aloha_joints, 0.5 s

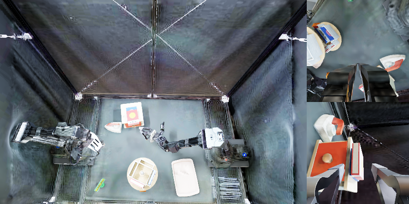R joints -1 25 26 44 -54 70, 117 72 145, 57 82 -11, 14 4 99, 43. L joints -3 -44 30 -2 85 124, -12 274 282, -5 -30 -95, 61 75 -27, 0. Camera -224 9 1256, 44 -1 -90, 1 -100 2
[-0.047, -0.764, 0.532, -0.030, 1.491, 2.161, 0.00, -0.013, 0.445, 0.455, 0.767, -0.943, 1.220, 0.70]

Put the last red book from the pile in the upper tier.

[-0.047, -0.764, 0.532, -0.030, 1.491, 2.161, 0.00, -0.019, 0.557, 0.370, 0.807, -1.075, 1.154, 0.73]
